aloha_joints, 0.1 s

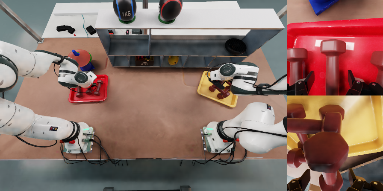R joints 60 -24 -65 -161 -92 129 -59, 401 -628 138, 30 -53 -79, 76 63 -13, 76. L joints -7 6 3 -157 89 159 -98, 382 522 39, 28 33 -90, 17 -94 -30, 68. Camera -46 20 935, 35 1 -94, 0 -100 -1
[-0.130, 0.113, 0.049, -2.740, 1.559, 2.767, -1.708, 0.78, 1.051, -0.413, -1.130, -2.810, -1.612, 2.253, -1.038, 0.87]

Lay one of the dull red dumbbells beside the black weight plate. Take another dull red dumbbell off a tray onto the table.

[-0.129, 0.134, 0.051, -2.728, 1.545, 2.771, -1.690, 0.30, 1.066, -0.397, -1.135, -2.803, -1.612, 2.250, -1.019, 0.39]
